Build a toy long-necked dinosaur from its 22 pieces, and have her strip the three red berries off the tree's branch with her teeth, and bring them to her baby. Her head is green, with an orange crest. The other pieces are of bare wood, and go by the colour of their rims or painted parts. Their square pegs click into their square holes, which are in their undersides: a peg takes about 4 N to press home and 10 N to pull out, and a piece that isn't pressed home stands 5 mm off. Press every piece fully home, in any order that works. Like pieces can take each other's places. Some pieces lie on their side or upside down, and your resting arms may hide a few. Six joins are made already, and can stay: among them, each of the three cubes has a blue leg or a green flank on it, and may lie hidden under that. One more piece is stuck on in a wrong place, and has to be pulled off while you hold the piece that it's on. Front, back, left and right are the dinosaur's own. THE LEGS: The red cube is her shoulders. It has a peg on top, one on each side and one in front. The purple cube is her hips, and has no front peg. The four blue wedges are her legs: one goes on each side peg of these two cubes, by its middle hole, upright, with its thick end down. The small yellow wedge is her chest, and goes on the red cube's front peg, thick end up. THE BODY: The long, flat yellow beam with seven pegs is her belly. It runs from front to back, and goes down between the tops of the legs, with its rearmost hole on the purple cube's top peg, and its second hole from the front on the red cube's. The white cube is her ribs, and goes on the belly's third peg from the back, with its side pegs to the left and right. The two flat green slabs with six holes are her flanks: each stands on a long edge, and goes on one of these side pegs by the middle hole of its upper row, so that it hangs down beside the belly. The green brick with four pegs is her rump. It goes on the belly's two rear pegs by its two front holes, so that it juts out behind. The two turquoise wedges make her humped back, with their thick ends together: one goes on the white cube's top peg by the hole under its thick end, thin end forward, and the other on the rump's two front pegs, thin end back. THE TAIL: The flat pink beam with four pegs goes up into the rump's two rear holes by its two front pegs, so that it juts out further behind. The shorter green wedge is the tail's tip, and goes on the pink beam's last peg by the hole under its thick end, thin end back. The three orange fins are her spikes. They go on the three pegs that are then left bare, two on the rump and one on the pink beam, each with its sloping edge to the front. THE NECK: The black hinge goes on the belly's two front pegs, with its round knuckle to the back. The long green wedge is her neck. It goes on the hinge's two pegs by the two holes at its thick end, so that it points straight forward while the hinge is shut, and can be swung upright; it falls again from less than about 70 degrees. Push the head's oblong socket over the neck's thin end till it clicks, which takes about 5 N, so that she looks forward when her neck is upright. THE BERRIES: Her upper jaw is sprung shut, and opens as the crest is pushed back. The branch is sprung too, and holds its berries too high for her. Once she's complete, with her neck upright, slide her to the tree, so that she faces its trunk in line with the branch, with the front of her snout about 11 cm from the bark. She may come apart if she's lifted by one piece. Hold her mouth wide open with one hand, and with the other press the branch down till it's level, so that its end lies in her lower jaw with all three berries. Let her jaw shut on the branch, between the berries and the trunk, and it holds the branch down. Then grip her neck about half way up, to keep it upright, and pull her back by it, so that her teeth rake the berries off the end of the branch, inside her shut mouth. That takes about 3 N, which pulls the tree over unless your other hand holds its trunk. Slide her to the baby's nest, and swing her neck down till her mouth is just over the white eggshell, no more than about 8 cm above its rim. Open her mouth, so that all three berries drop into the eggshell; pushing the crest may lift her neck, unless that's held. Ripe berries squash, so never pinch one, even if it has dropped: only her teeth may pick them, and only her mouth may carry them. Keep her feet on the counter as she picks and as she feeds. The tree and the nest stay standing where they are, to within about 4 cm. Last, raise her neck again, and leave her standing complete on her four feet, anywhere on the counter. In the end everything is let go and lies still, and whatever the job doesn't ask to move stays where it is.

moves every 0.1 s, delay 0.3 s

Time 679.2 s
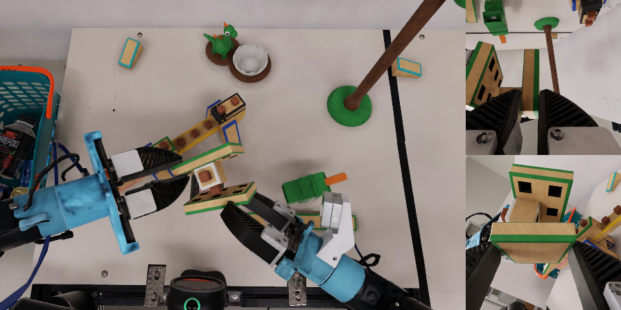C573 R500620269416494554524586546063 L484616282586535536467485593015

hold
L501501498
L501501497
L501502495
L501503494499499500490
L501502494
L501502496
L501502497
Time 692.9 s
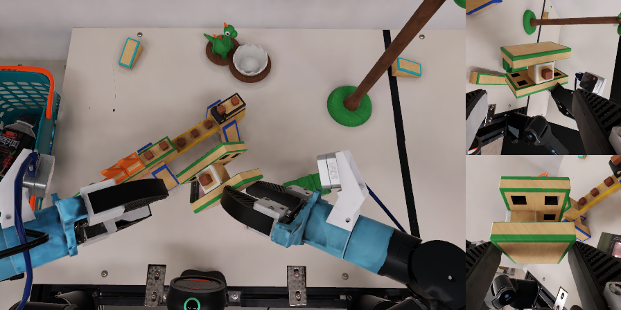C573 R501616272413532538546582535063 L478608267581548535548413509080

R497497494499497502490 L497498503522506511500
R497497493499497502490 L497498504522506511500
R496498493499497502490 L498498504522506511500
R496498493498497502490 L498498504522507511500
R496498493498497501490 L498497505522507511500
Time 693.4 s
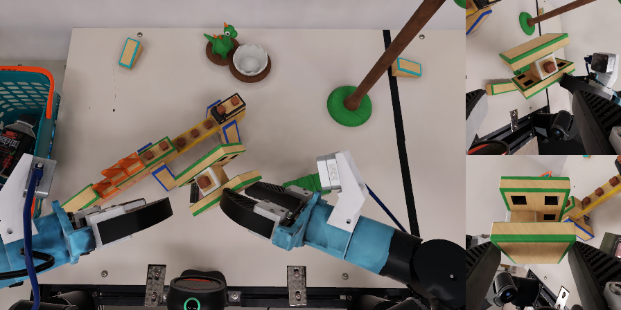C573 R501616272413532538545582536063 L478609265578550536559421482080

R496497493498497501490 L498497505522507510500
R496497493498497502490 L498496504523507510500
R497497494499498502490 L498497504523506510500
R496496494499497502490 L498498504522506510500
R496496494499497502490 L498499505522506510500
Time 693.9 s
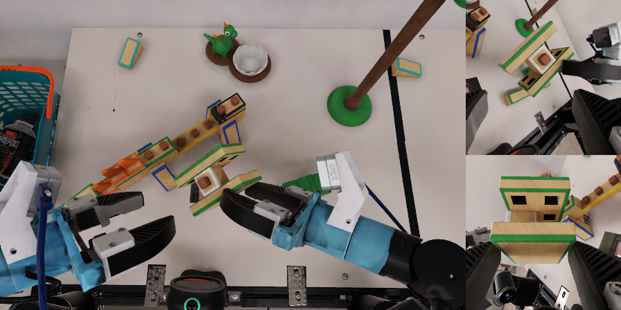C573 R501616271413532538546582535063 L478610263576551539565440452080

R496496494499497502490 L499500505522507511500
R496496494499497502490 L499501505522507511500
R496496494499497502490 L499501505521506510500
R496496494499497502490 L499501505521506510500
R497497495 L500500505521506510500
